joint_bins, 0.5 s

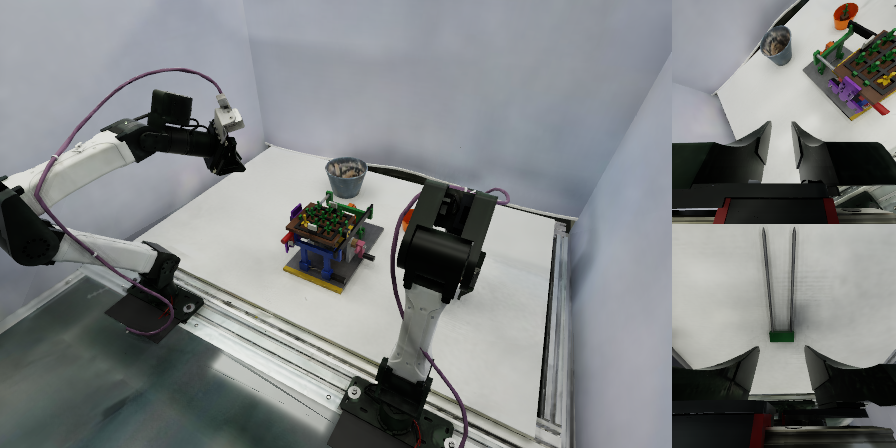R joints -1 96 62 -40 0 2, 317 -305 45, 27 -1 -96, -5 -100 -1, 73. L joints -7 49 55 -33 16 31, 281 243 263, 82 -37 -43, -53 -78 -34, 33. Camera -290 -340 692, 68 37 -63, 47 -88 -1

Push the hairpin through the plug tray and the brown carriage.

128 134 123 136 129 128 212 128 129 130 126 128 128 97
